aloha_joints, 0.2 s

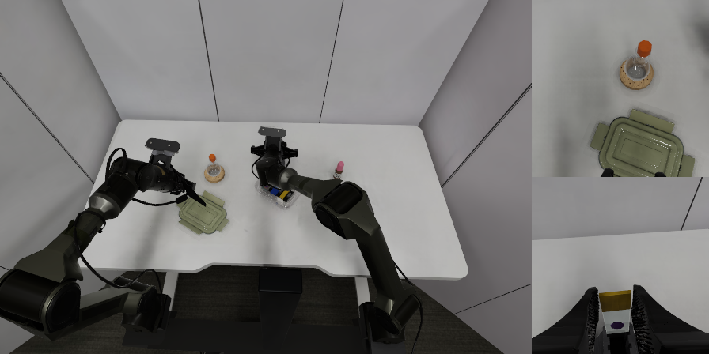R joints 45 133 -95 98 -44 -74, 508 -16 117, 87 -9 -48, -8 -100 4, 21. L joints -11 65 -50 2 47 -2, 282 242 209, 48 -10 -87, -21 -98 -1, 23. Camera -162 -14 910, 56 3 -83, 5 -100 0
[-0.192, 1.136, -0.868, 0.037, 0.827, -0.028, 0.23, 0.792, 2.319, -1.660, 1.713, -0.760, -1.288, 0.21]

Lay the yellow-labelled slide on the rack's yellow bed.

[-0.192, 1.136, -0.868, 0.037, 0.827, -0.028, 0.23, 0.808, 2.231, -1.664, 1.617, -0.685, -1.322, 0.09]
